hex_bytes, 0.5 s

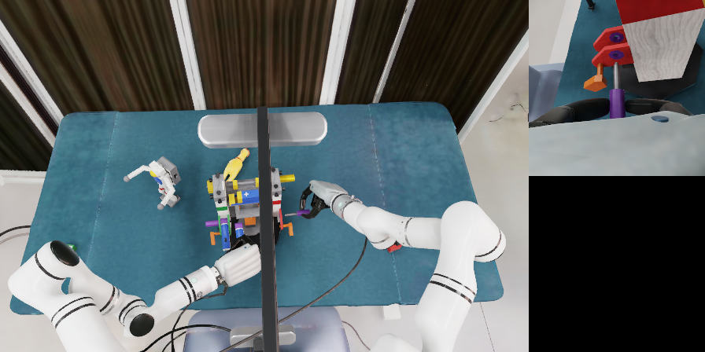R 98 1079 492, -69 68 -27, -12 25 96, 14, tips -8 101 114, -25 113 146, -24 69 86, -40 74 74, -55 78 62. L -65 1035 376, -6 70 71, 99 -4 12, 19, tips -13 97 116, 3 117 149, 10 72 83, 28 75 80, 45 79 71. Camera 1238, -1 87 49, 100 1 0

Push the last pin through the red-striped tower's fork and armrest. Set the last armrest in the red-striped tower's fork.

800800800800800800FFF800800800800800800800800800800800800800800800822A9C84783480D84AFFF800800800800800800800800800800800800800800800
